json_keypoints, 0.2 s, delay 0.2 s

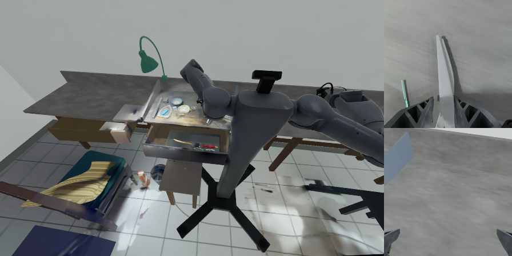R 350 -408 261, 76 30 -57, 35 -93 -2, 82. L 502 262 14, 17 7 -98, 34 -94 -1, 17. Camera -533 233 810, 69 9 -72, 13 -99 0
{"right": {"points": [258.5, -444.0, 329.1, 332.2, -359.9, 261.8, 368.3, -455.3, 259.5]}, "left": {"points": [482.1, 253.3, 132.0, 508.7, 244.0, 13.9, 496.0, 279.2, 14.1]}}

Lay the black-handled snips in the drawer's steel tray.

{"left": {"points": [482.5, 253.7, 142.3, 505.3, 252.2, 24.0, 498.4, 270.9, 24.1]}}
